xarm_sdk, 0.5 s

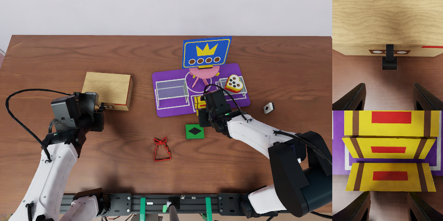R 334 -137 25, 41 7 -91, 12 -99 -2, 36. L 309 285 114, 60 -4 -80, -8 -100 0, 45. Camera 67 36 793, 35 -1 -94, 0 -100 1
right.set_servo_cartesian([333.6, -137.5, 24.9, -178.8, -24.7, 6.6])
right.set_gripper_position(326)
left.set_servo_cartesian([308.6, 284.7, 113.6, -179.8, -37.3, -4.5])
left.set_gripper_position(404)

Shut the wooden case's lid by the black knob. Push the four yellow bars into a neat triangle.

right.set_servo_cartesian([342.9, -136.0, 28.6, -179.0, -24.7, 7.1])
right.set_gripper_position(319)
left.set_servo_cartesian([308.6, 284.5, 113.7, -179.8, -37.4, -4.5])
left.set_gripper_position(411)
